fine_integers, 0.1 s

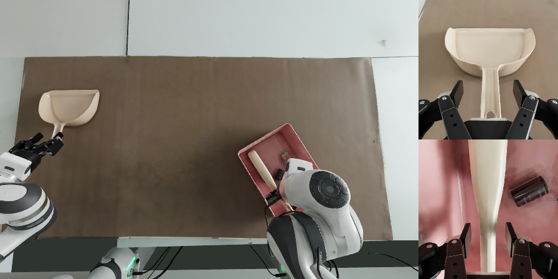R 338 -261 76, -17 -8 -98, 51 -86 -2, 45. L 556 598 96, 75 1 -67, 2 -100 0, 75. Camera 456 -1 756, 12 0 -99, -1 -100 0
33842,-26090,7614,29884,8211,-2950,4471,55637,59779,9580,-28616,-252,-12828,7504

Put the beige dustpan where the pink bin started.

33515,-26462,14659,29813,8239,-2644,4414,55102,59502,14372,-28048,-341,-14302,7460
